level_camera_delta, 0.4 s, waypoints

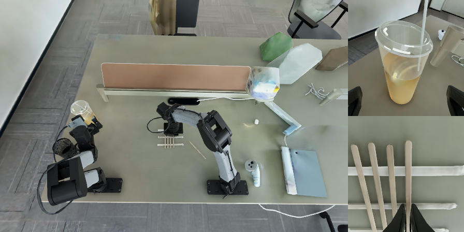R 17 971 460, 0 100 -1, 100 0 3, 8. L -447 873 483, -39 30 87, 86 -23 47, 97. Camera 992, 2 86 52, 100 -2 0

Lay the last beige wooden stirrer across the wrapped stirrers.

R537456477499475500520 L501500500500500500501
